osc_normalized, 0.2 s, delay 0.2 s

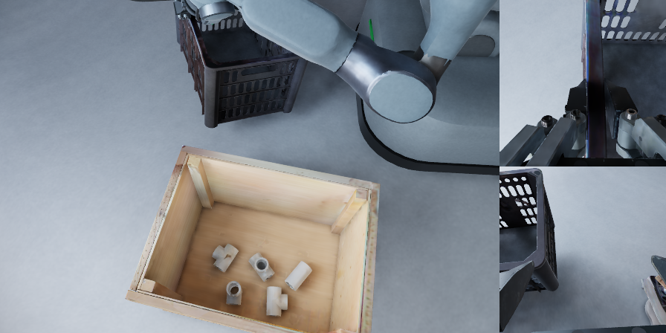R 302 -332 398, 79 21 -57, 27 -96 2, 101. L 502 31 312, 33 -60 -73, -92 -38 -10, 14. Camera 306 713 862, 5 -45 -89, -100 -6 -2

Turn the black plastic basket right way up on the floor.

[0.000, 0.000, 0.000, 0.000, 0.000, 0.000, -1.00, 0.051, 0.037, -0.170, 0.000, 0.011, 0.005, 1.00]
